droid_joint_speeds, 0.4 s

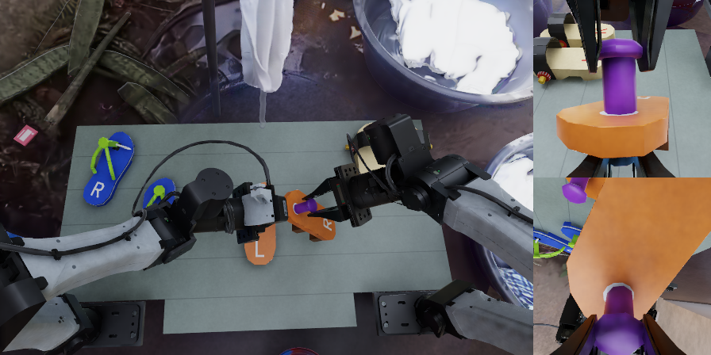R joints 28 78 46 -34 -44 107, 198 -99 280, -6 76 -65, -94 -26 -22, 28. L joints -53 97 37 30 26 18, 195 -48 243, 11 -89 -45, -99 -10 -6, 17. Camera 55 3 883, 31 -3 -95, -3 -100 2

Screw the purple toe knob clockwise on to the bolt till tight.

[0.00, 0.01, 0.00, 0.00, 0.00, 0.16, 1.00, 0.01, 0.00, -0.01, 0.02, 0.00, -0.02, 1.00]
